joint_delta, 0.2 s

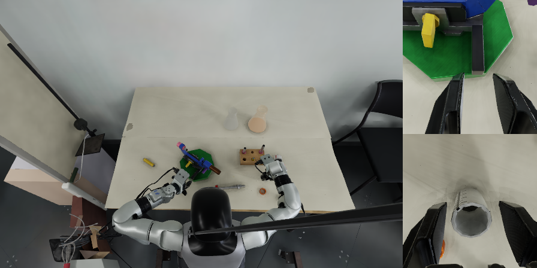R joints -55 -70 40 17 45 80 35, 287 -290 24, 18 4 -98, 28 -96 2, 49. L joints -47 86 -60 -37 -85 21 19, 272 97 58, 56 -52 -65, -67 -75 2, 27. Camera -96 17 1053, 53 1 -85, -3 -100 -3

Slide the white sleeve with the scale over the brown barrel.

R487495543516561471462501 L501501500500500499500501
